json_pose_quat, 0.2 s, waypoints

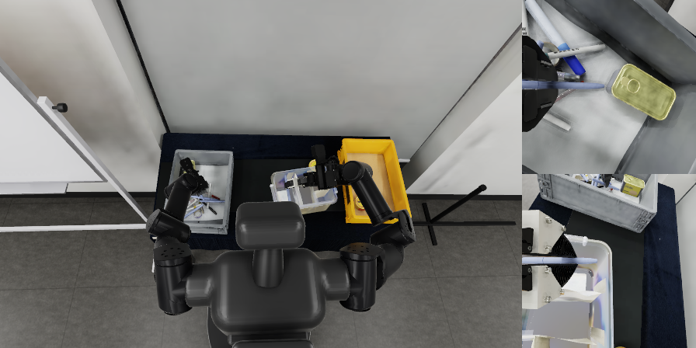R 500 -129 165, 26 45 -85, 23 -89 -40, 10. L 530 297 44, 24 12 -96, 50 -87 2, 11. Camera -124 36 1492, 46 -3 -89, -2 -100 2
{"right": {"position": [0.500, -0.129, 0.165], "rotation": [0.222, -0.959, -0.086, -0.154], "gripper": 0.010}, "left": {"position": [0.530, 0.297, 0.044], "rotation": [0.028, -0.957, -0.256, -0.134], "gripper": 0.011}}

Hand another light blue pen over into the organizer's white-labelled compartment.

{"right": {"position": [0.500, -0.129, 0.164], "rotation": [0.221, -0.959, -0.085, -0.154], "gripper": 0.026}, "left": {"position": [0.531, 0.294, 0.044], "rotation": [0.027, -0.956, -0.256, -0.138], "gripper": 0.000}}
